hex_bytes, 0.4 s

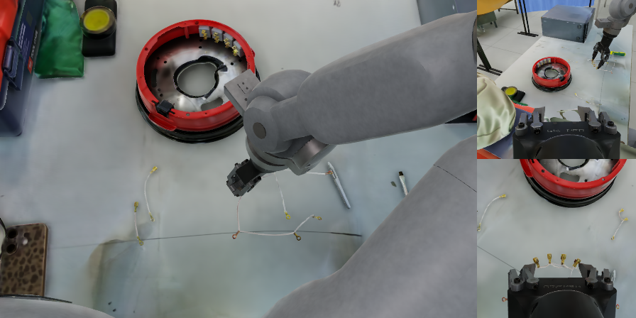R 18 818 350, -9 98 17, 81 -3 58, 72. L -489 540 360, 70 65 31, 40 1 -92, 56. Camera 904, -2 91 42, 100 2 0

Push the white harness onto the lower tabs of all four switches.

8EE83871D79A8259BCB1897482C9BF7687EE87B811
